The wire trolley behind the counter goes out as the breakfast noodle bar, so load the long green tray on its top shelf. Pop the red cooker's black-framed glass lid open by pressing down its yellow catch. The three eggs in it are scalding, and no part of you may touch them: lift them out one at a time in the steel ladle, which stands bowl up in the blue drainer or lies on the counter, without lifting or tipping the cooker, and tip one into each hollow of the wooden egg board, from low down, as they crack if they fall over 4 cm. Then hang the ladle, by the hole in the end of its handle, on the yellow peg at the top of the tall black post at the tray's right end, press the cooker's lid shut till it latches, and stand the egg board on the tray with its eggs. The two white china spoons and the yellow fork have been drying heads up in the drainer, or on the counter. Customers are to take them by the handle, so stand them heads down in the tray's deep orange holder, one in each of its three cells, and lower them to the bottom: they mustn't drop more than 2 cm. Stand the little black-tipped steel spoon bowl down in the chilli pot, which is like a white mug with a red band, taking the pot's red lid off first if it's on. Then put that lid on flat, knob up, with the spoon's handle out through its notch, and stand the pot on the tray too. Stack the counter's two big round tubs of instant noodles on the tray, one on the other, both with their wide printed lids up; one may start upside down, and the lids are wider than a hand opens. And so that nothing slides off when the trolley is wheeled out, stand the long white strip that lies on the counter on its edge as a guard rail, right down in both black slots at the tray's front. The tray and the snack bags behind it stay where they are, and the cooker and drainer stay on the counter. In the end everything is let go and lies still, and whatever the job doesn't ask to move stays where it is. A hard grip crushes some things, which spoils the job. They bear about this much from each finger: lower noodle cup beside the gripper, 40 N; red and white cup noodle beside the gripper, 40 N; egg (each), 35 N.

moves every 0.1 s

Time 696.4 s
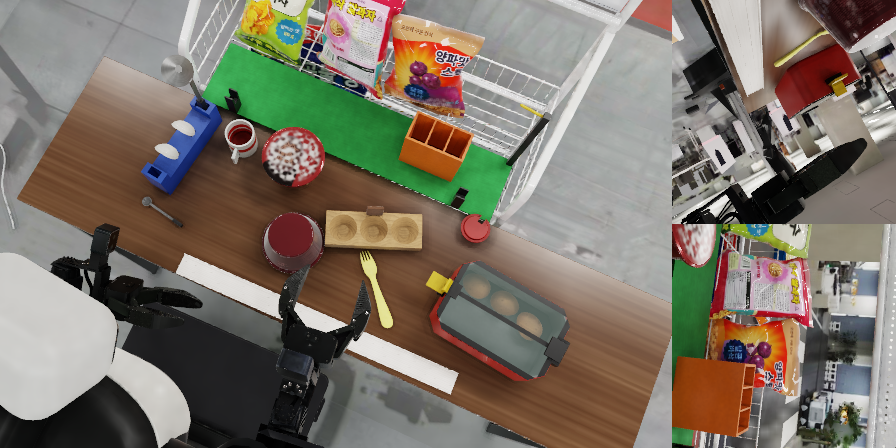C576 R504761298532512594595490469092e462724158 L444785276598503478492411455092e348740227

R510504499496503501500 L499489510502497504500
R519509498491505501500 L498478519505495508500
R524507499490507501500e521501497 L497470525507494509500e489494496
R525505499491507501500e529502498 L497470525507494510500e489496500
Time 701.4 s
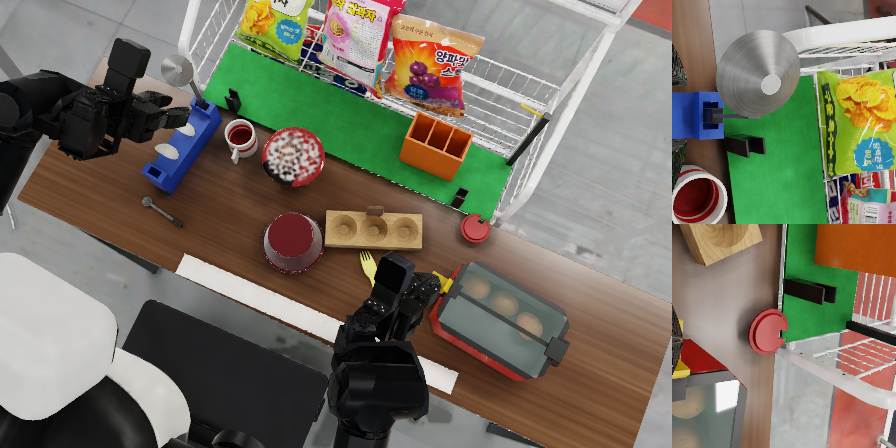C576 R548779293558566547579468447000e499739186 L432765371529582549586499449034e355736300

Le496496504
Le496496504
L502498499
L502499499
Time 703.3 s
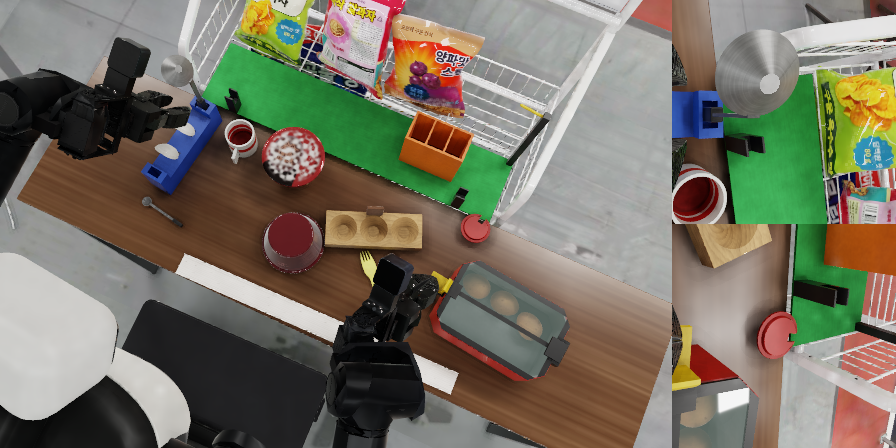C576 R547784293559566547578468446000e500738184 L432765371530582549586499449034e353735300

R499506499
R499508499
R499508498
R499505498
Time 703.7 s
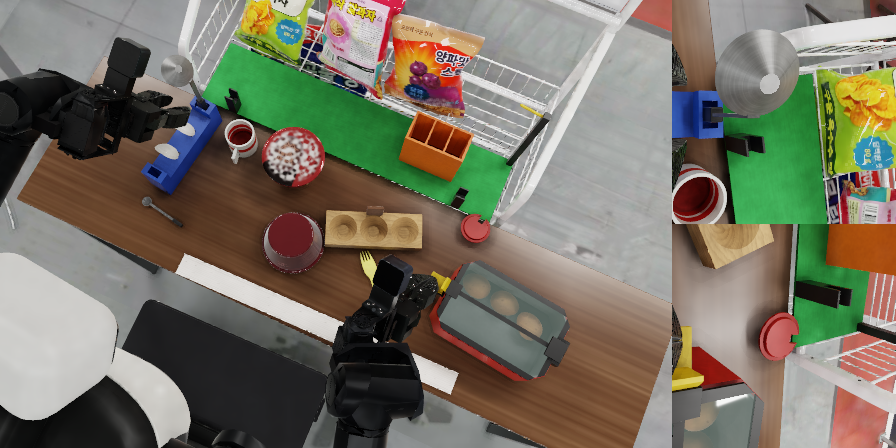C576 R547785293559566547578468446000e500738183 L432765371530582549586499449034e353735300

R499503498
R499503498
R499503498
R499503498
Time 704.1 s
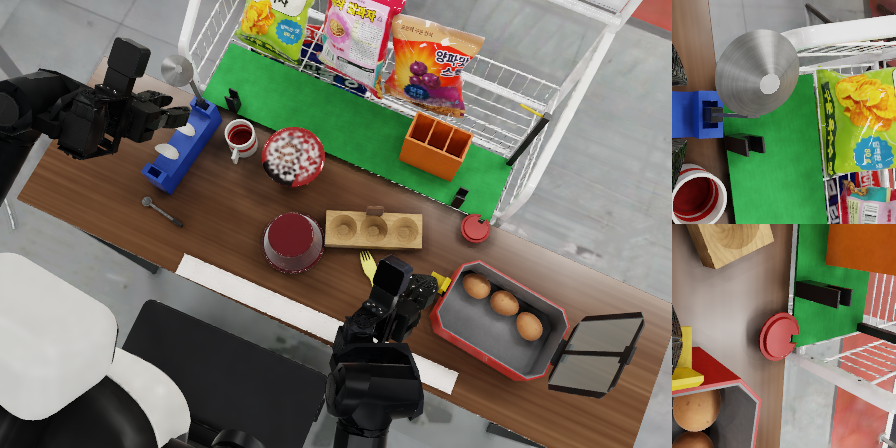C576 R547785293559566547578468446000e500738183 L432765371530582549586499449034e353735300

R499503498
R500502499
R500502499
hold
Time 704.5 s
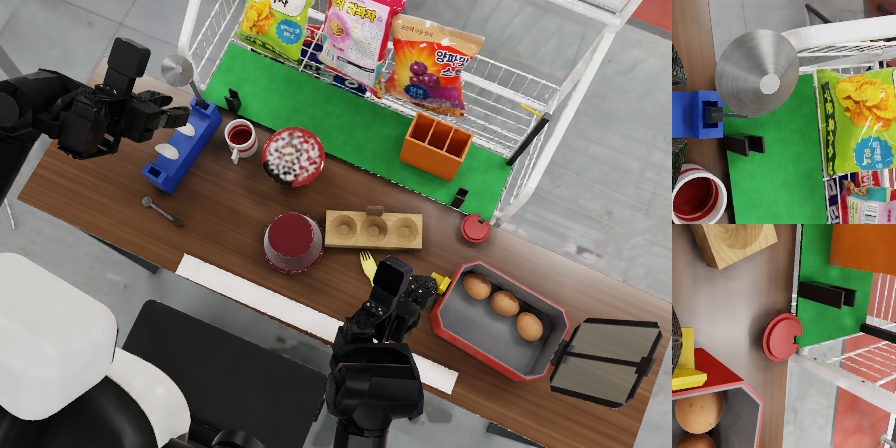C576 R547786293559566547578468446000e500738183 L432765371530582549586499449034e353735300

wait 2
R500503500
R500505500
R500504500
hold
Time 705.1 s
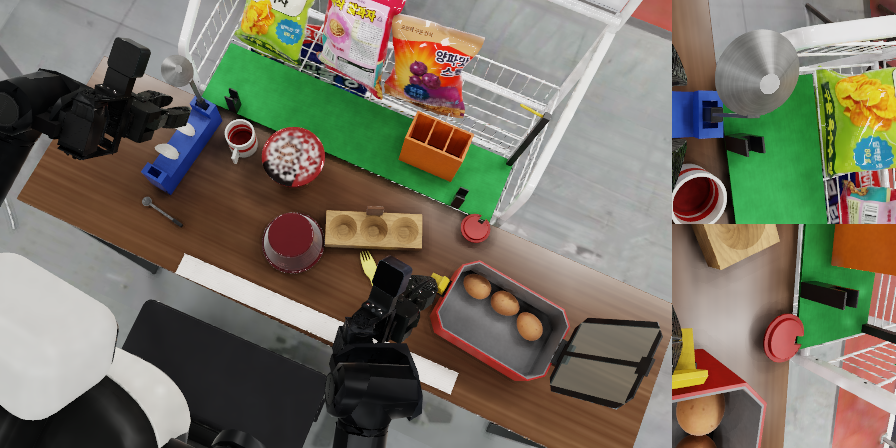C576 R547787293559566547578468446000e500738183 L432765371530582549586499449034e353735300

hold
hold
R500490499 L505512507500502500500
R500480499 L510523514500503499500
R502478502 L508521510e493492508
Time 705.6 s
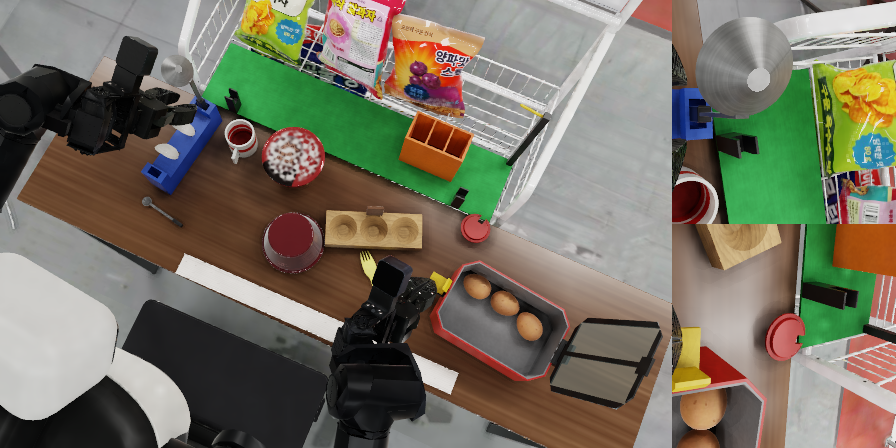C576 R547785292558567546579468447000e500738184 L434770374532581549585498447034e354735301

R503478504 L507517508499502500500e489490510
R502478505 L505517509500503501500
R503477506 L505516508500503500500
R502481505 L505513506
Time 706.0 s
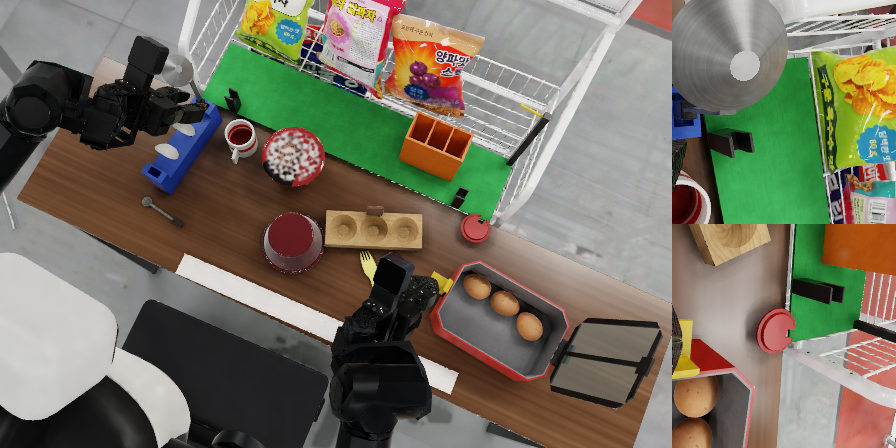C576 R547779292558568545579468447000e500739186 L437776378534581547583497444034e351732304

R502483505e510497504 L503510506
R502487504e513495501 L502506502e497495505
R504491504 L502505502e496495504
R502495503 L501507503
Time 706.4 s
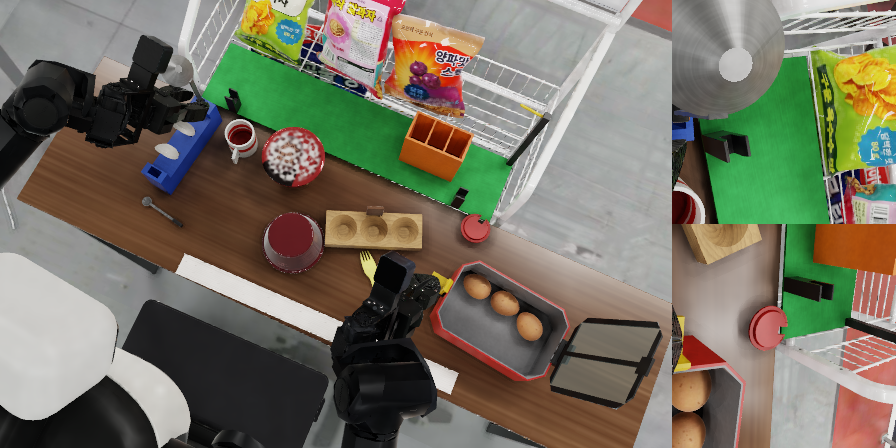C576 R547776292558567546579468447000e503738186 L438779379534581547583498444034e351730305

R502495503 L502507503
R502495503e511494499 L503507503
R501495503e513493499 L504506502
R501498501 L503505501
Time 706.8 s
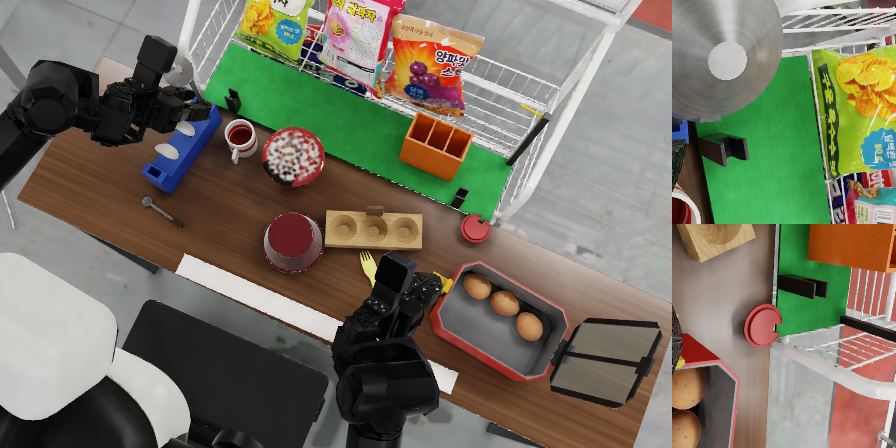C576 R547775293559567546578468447000e505737185 L439781381534581547583498444034e352730306

L502502500500501500466
L501501500500501500466
L500501500500500500474
L499501500500500500487
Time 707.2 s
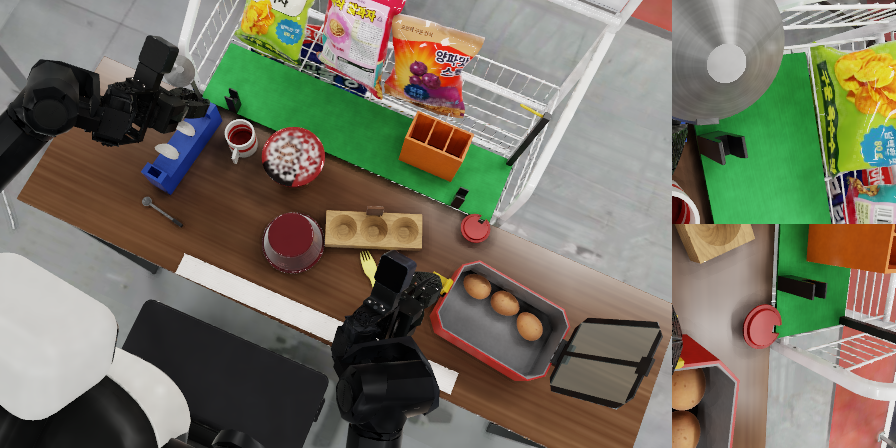C576 R547775293559566546578468447000e505736185 L439782381535581547582498443014e352730306

L499501500500500500487
L499501499500500500487
hold
hold
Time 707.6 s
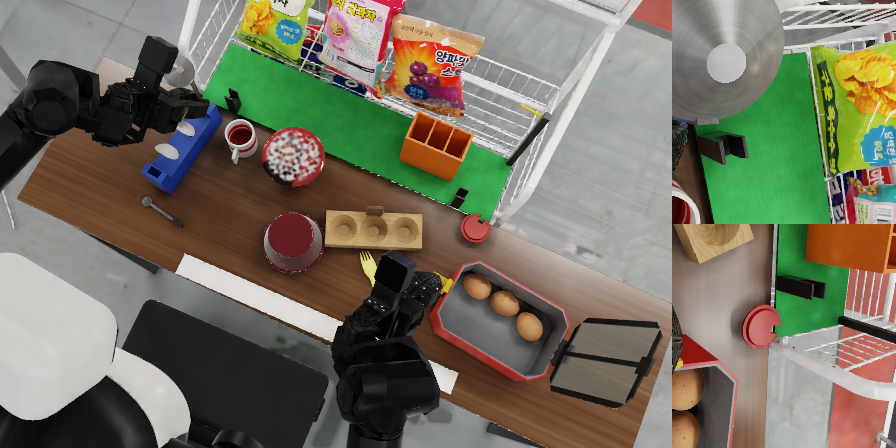C576 R547775293559566546578468447000e506736185 L439782381535581547582498443014e352730306

hold
hold
R498488503498493500500 L500486500
R496475505496485500500 L500472500
R501463508497483499500 L502461503
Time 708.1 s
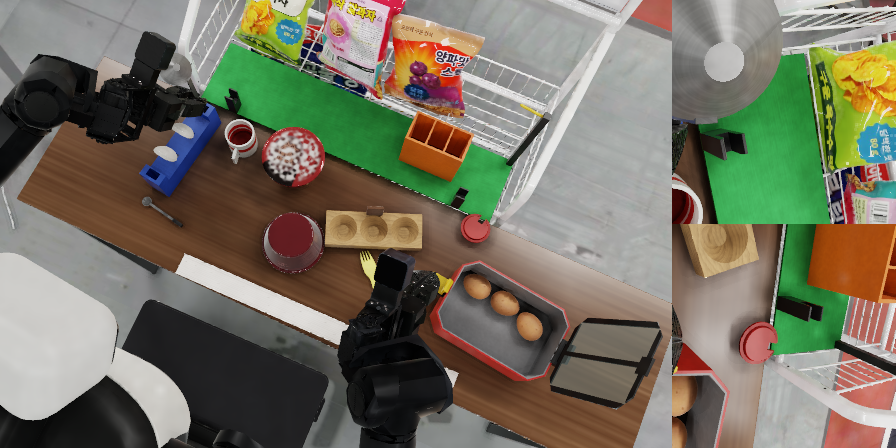C576 R545770294551570551585468460000e513731185 L439776380534582546582498443014e352729307

R501462508498483499500e548459496 L502460504
R500463508498482499500e551448492 L502461504
R500466505496482498500 L501461504e500484516
R498468505496482499500 L503461503501499498490e496482516
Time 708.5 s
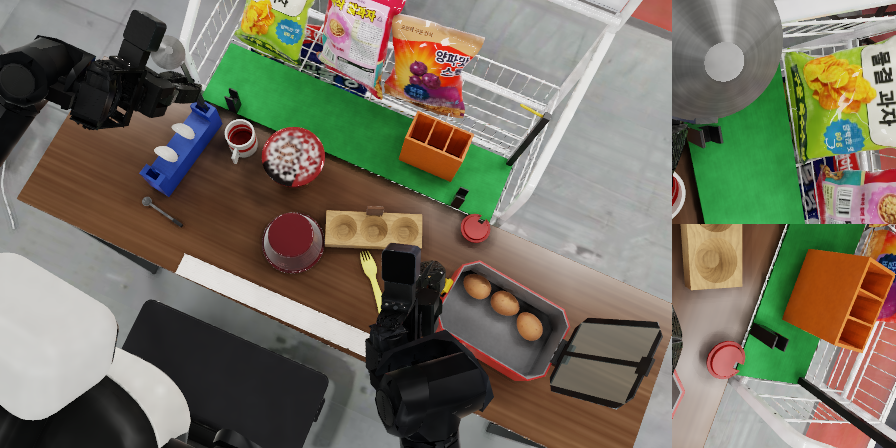C576 R543757296535573559593467485000e530714184 L439762380535582546582496443014e353726311

R498465507497482499500e530449496 L503463502
R500464507498483498500e526445495 L515472493500500491490
R498467506497482498500 L525480487500499484490e493511488
R497468505497482499500 L529489481499499481490e492519479
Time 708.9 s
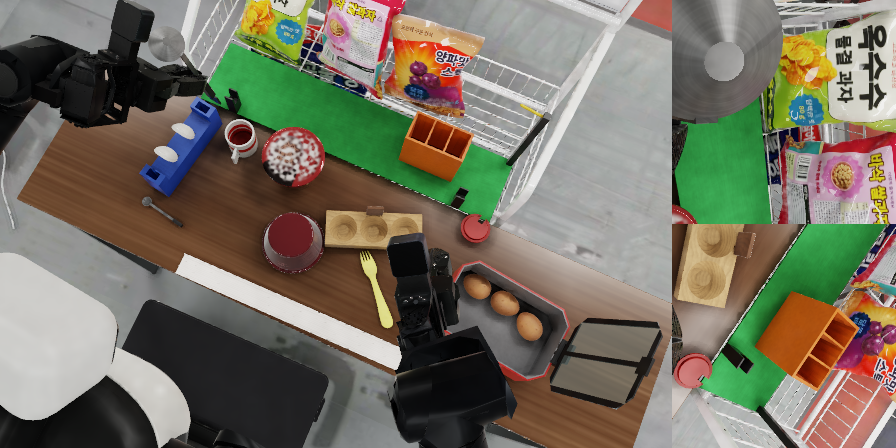C576 R541744299519575563594467512000e539696184 L446751377547575547582484444014e352726310

R498466505497482499500 L529492479499500481490
R498467505497482499500e508469501 L529493479498500481490
R497468507497482499500e507472502 L529493479497500481490
R497471507497483499500 L529492480497500481490
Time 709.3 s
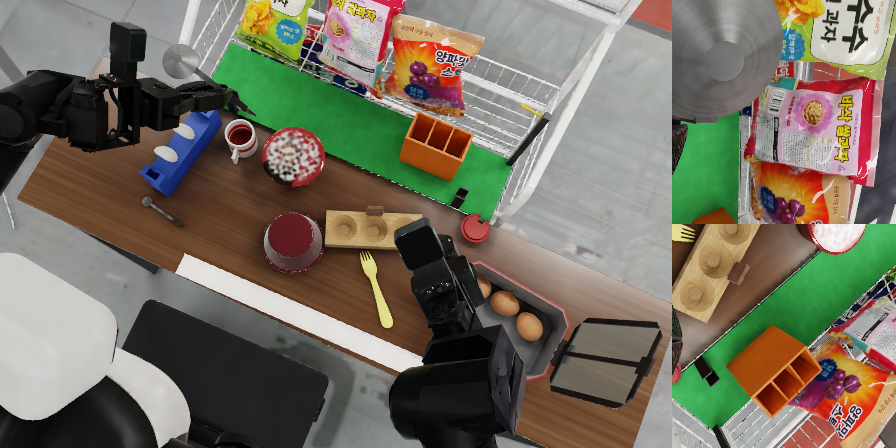C576 R539731301502578562587468538000e542685184 L458748369565561545574461445014e351734300

R496471507497483499500 L529492480497500481490
R494475510498482499500 L530492479497501481490
R494478513499482500500 L529492479496501481490
R490488518500483500540 L529492479495502482490
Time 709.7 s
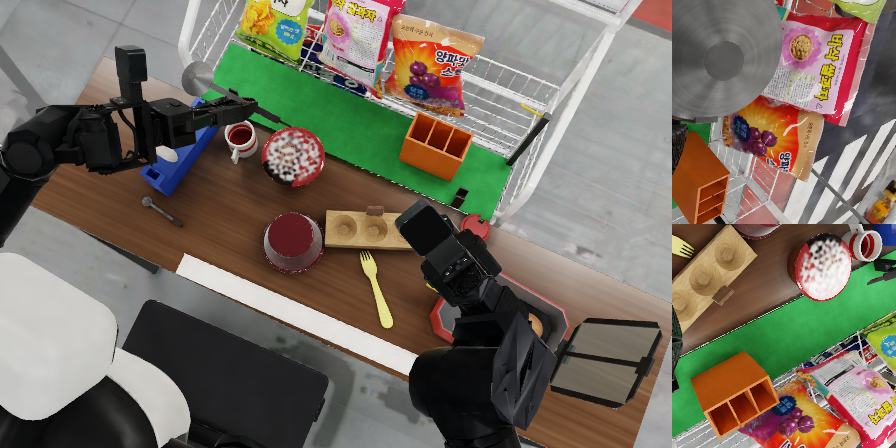C576 R535722306486580558573469560003e544678188 L470744361580543542560440447014e353741289

R487495523502483500540 L529493479495502482490
R483503524503482501533 L530493480495503482490
R485505523504483501515 L530495478494504482490
R486510522504483501505 L529493480494504482490
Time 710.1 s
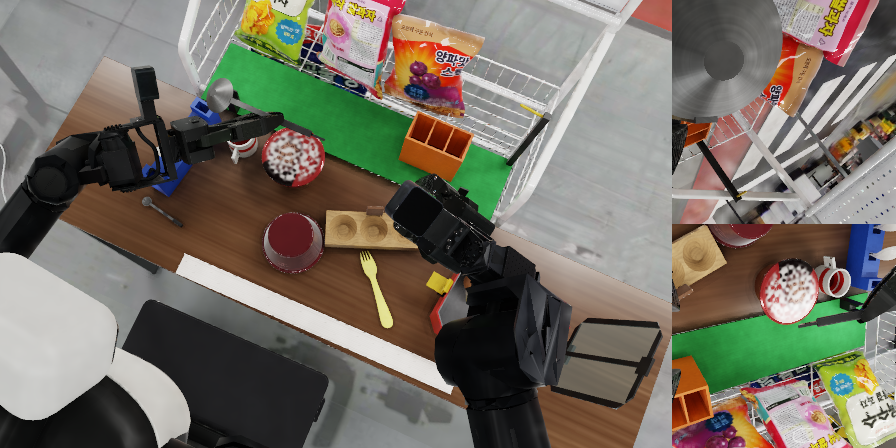C576 R529721315472577558558466574038e546673193 L481741355590525536542425449014e356745282

R486513522504483501500 L529493479494504483490e507504491
R488516521504483501500 L530493480494505483490e506502497
R487517521505483501500 L531494477494507483490
R495513512502491501500 L531493479494507483490
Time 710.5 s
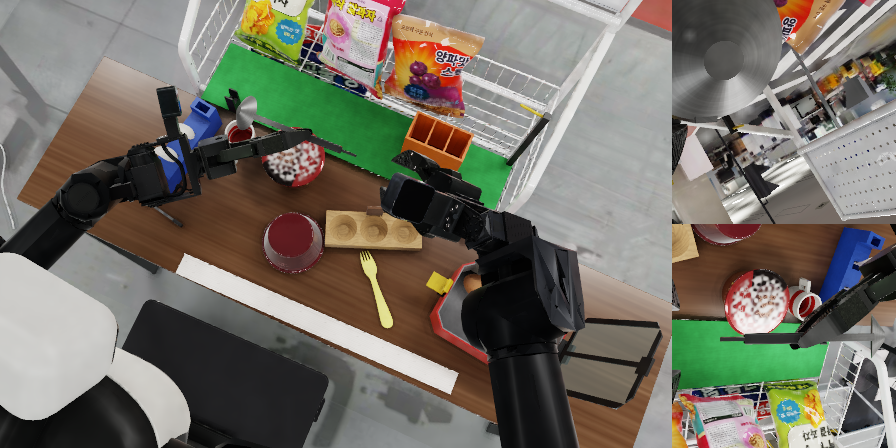C576 R521727324456572554537460584040e548667204 L494738345596502527515412454014e361746279

R501507502 L530491480494507484490
R502500500 L518495489497504491490e505497510
L516494491497504492490e503496514
L518494488497505490490
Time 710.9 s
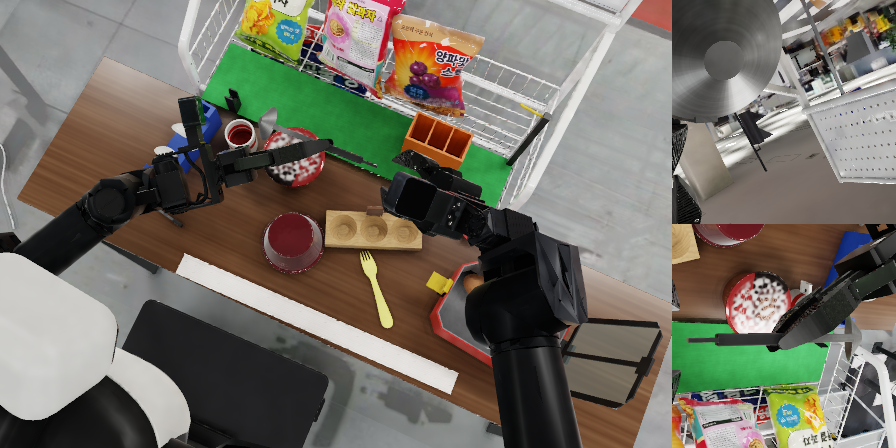C576 R522728325455572553536461584040e548666206 L501736340597488521498409459014e365746280

L520494486496505490490
L512496493498503494490e505497511
L509495496499502495490e501495514
L510495494499503495490
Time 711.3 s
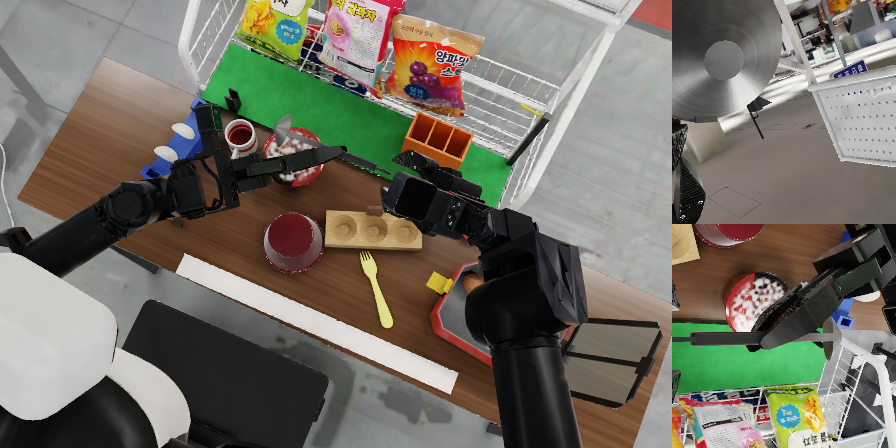C576 R522728324455572553536461585040e548666206 L506734337596479518487408462014e368745283

L511496491498503495490
L509495495499502495490
L508495496499502496490e503496512
L507495497499502496490e501494514
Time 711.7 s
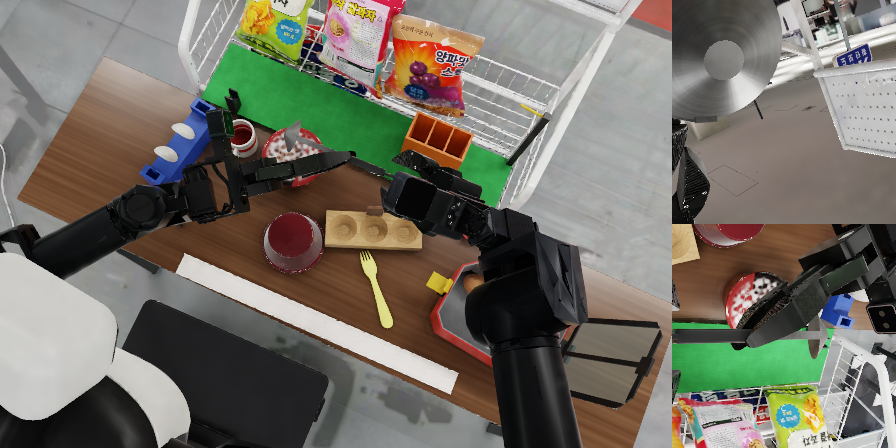C576 R522728325455572553536461584040e548666206 L509733335595474516480408465014e370745285

L507496494500503497490
L508497494499502497490
L505496497
L503496499e501498505
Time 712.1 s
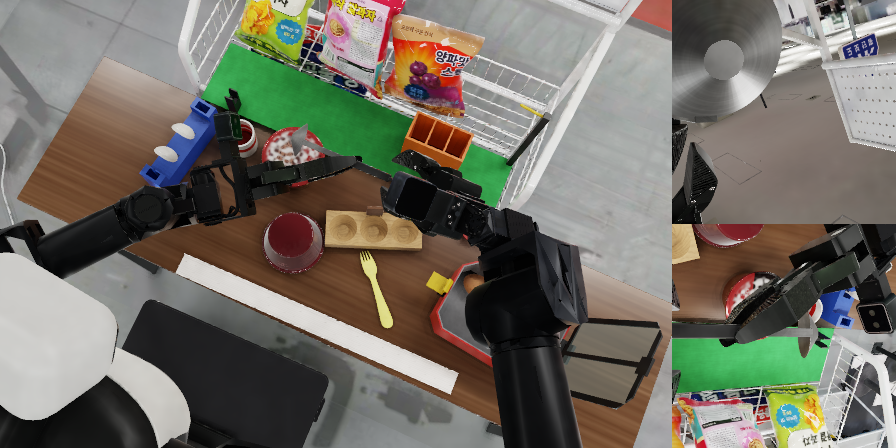C576 R522728325455572553536461584040e548666206 L511733334595471514477408467014e372744286

L500496501e499497506
L501497500
L501497499
L501497500
L500497500
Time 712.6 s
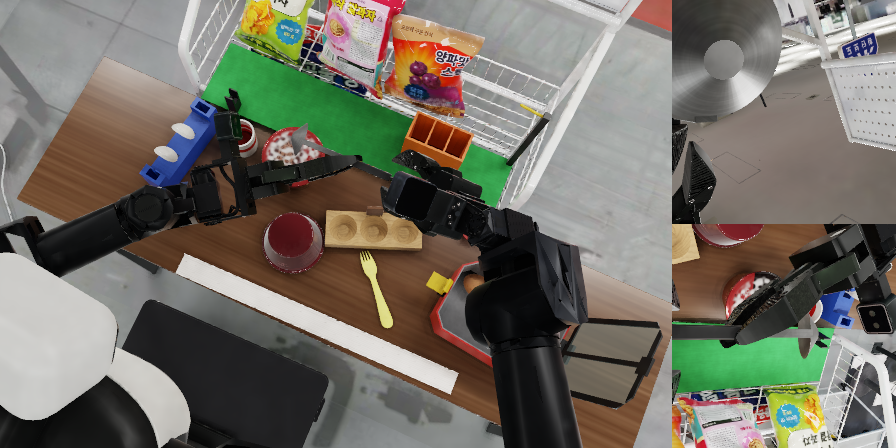C576 R522728325455572553536461584040e548666206 L511733334595471514477409467014e371743287

L500498500
hold
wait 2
R496509504
R492515507500500501500
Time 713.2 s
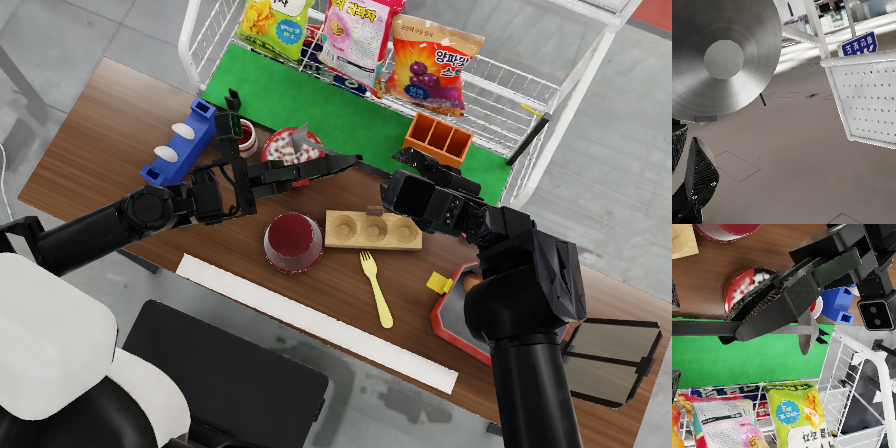C576 R521729326455572554536460584040e548666207 L511733334595471514477409466014e371743288

R491518504
R493515503499499502500
R494512504
R495512504
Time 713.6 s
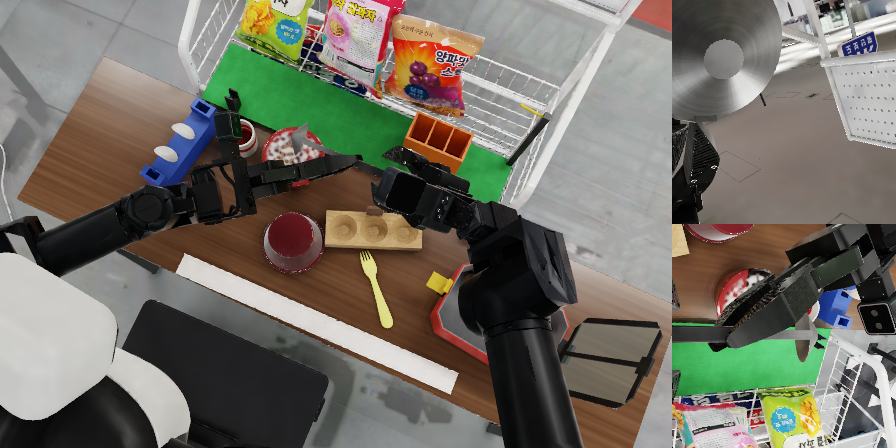C576 R518733328454571553536461585040e548665211 L511733334595471514477409466014e371743288

R496510502
R496508501
R496507502
R496508503
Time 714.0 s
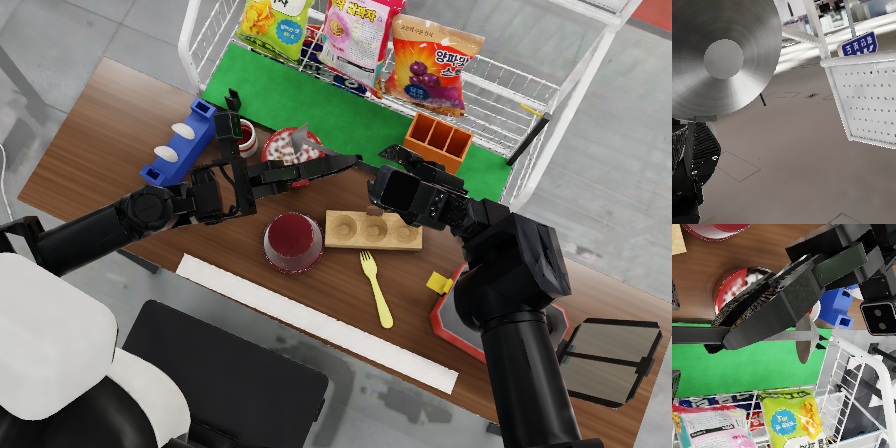C576 R517736330454571553536461585040e548665213 L511733334595471514477409466014e371743288

R496508503
R497506501
R498504499500500501460
R499503498500500501460
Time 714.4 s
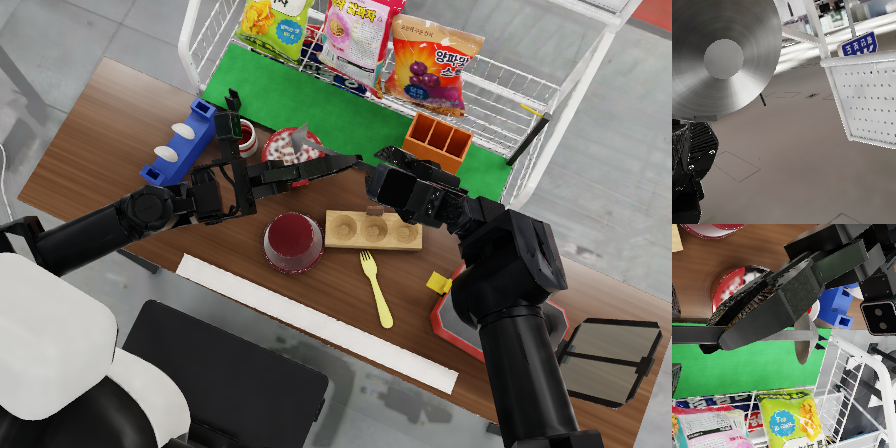C576 R516737330453571553536461585021e548665214 L511733334595471514477409466014e371743288

R500503498500500500470
R501502499500501500489
R501502499500501500489
R501502500500500500489
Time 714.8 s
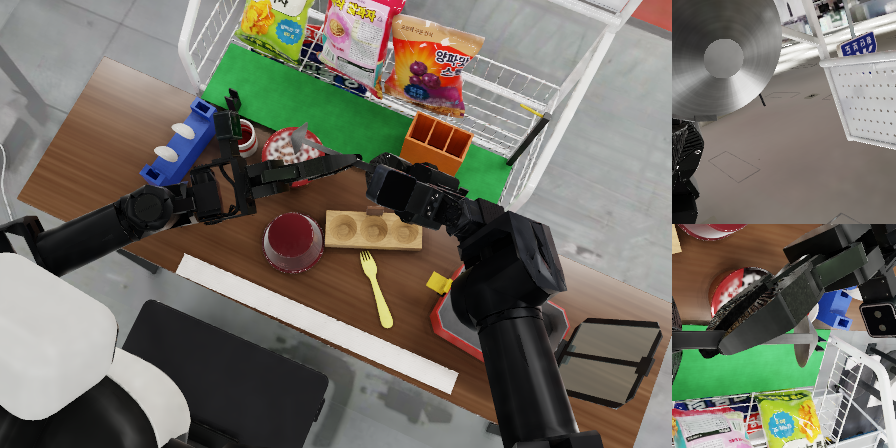C576 R516737330453571553537461585012e548665214 L511733334595471514477409466014e371743288

hold
hold
hold
hold
L500499500500500500523
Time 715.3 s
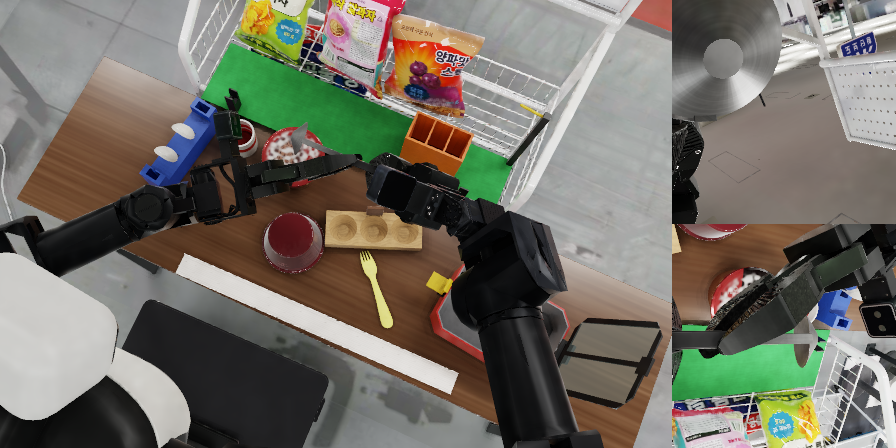C576 R516737330453571553536461585012e548665214 L511733334595471514477409466015e371743288

L500499500500500500523
L500500500500500500520
R498498500 L500502501500500500508
R497498500 L500502501
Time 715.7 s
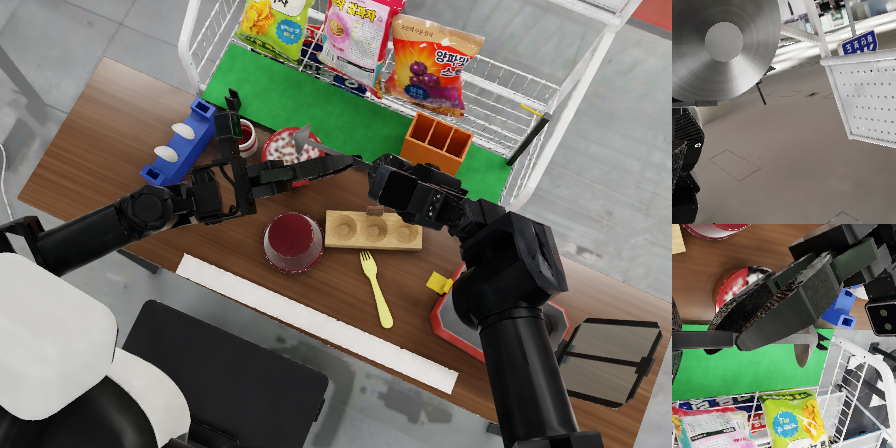C576 R517738330454571553537461584012e548665214 L511732334595471514476409466035e371743288

R498498500
R498498500
R498498500
R498499500 L486504497
L472508494501499501500
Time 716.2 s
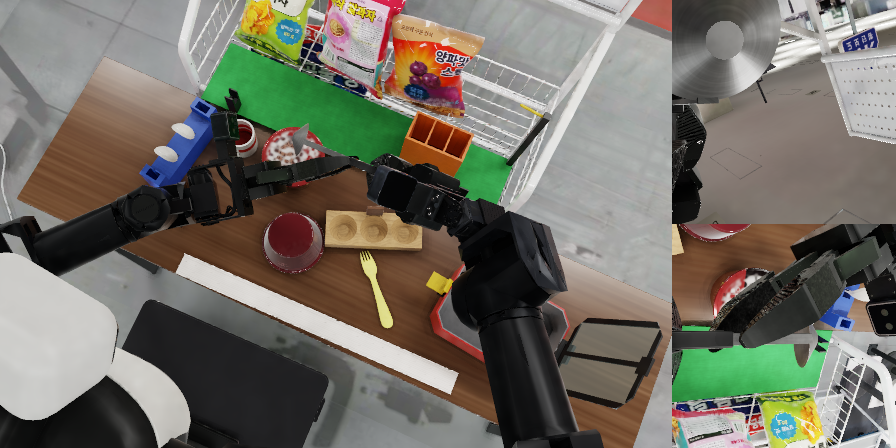C576 R516738330453571553537461585012e548665214 L508733333595470513476409466035e369744287

L463513494
L477509497
R506491495501498495490 L480505490502497504500
R511483489503495490490 L476501481504495508500e465499486
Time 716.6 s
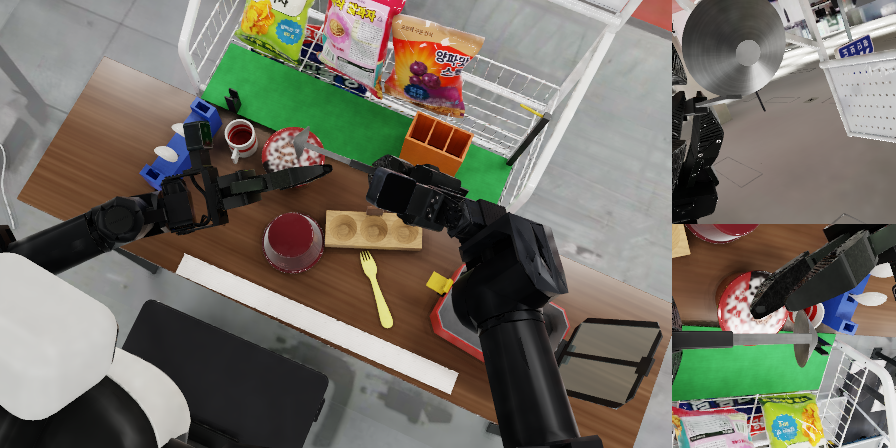C576 R518736328455573552532459585012e548665212 L498735329595474516481409463035e357744283

R513481489504495489490 L473506478504495510500e461498483
R513480487504495488490 L471504481506495511500
R515477485504494487490 L467503486507493513500
R511480490504495491490 L474502493505495509500
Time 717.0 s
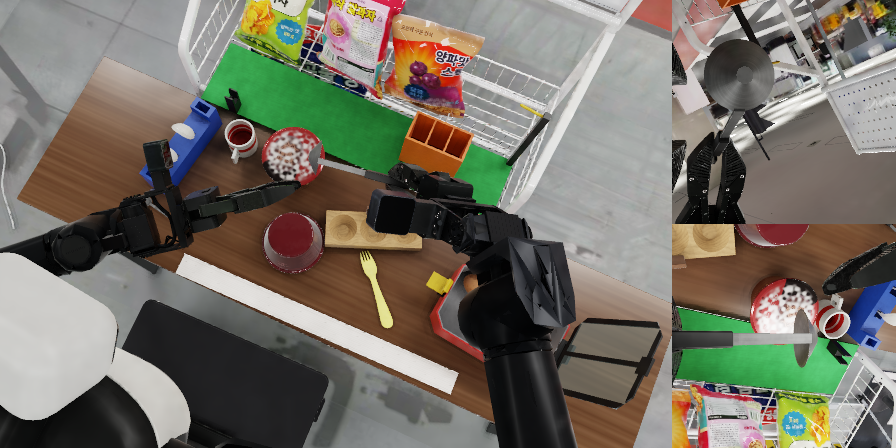C576 R523729323463577552519451585012e548666204 L488736323597486521497411455035e343743278

R511482490504495491490 L474502497504496509500
R514483485503494488490 L467503504506494512500
R512483489503495490490 L470501504505495510500
R512485489504495490490 L471502504505496510500
